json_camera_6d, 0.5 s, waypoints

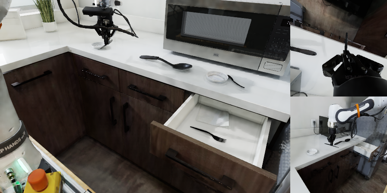R -202 -291 1011, -2 84 54, -96 -16 21, 11. Camera 398, 1 -84 -55
{"arm": {"position": [-0.202, -0.291, 1.011], "rotation": [-0.266, 0.521, -0.811, -0.964, -0.159, 0.214], "gripper": 0.011}}

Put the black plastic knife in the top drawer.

{"arm": {"position": [0.015, -0.195, 0.926], "rotation": [-0.827, 0.272, -0.492, -0.561, -0.453, 0.693], "gripper": 0.000}}
